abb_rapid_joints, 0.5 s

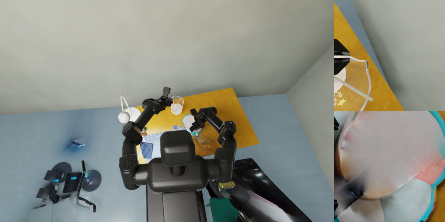R joints -49 -28 65 -56 -83 72 -22, 450 -231 -2, -1 1 -100, 29 -96 -1, 94. L joints -56 11 -59 -56 61 41 9, 664 -22 185, 61 -43 -67, -50 -86 9, 3. Camera -172 40 1470, 49 -1 -87, -7 -100 -2
T_ROB_R: MoveAbsJ [-49.3,-27.7,65.3,-56.0,-82.8,71.6,-22.0], vmax, fine, tool0;
T_ROB_R: g_MoveTo 93.5;
T_ROB_L: MoveAbsJ [-56.4,10.5,-58.9,-56.3,61.5,40.8,9.2], vmax, fine, tool0;
T_ROB_L: g_MoveTo 2.9;

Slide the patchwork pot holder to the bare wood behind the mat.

T_ROB_R: MoveAbsJ [-40.5,-40.5,65.1,-78.1,-76.6,52.7,-19.9], vmax, fine, tool0;
T_ROB_R: g_MoveTo 92.8;
T_ROB_L: g_MoveTo 0.0;
